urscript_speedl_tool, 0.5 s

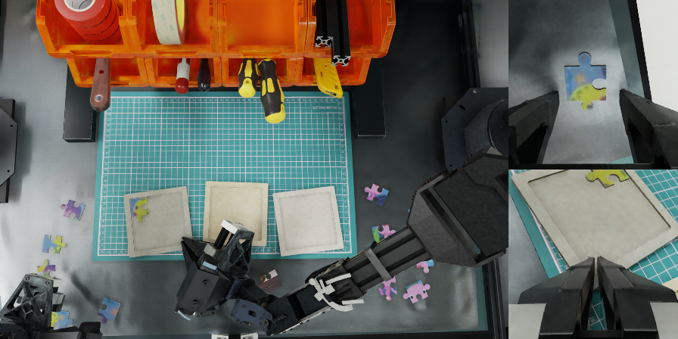R -86 772 20, -68 53 51, 44 -27 86, 0. L -305 770 -102, -1 100 1, -22 1 -98, 42. Camera 790, 3 98 19, 100 -3 0

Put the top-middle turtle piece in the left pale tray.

speedl(in_tool([0.000, 0.000, 0.000, 0.00, 0.00, 0.00]), a=5) # right
rq_move(255) # right
speedl(in_tool([-0.001, 0.000, 0.016, 0.00, 0.00, 0.00]), a=5) # left
rq_move(68) # left
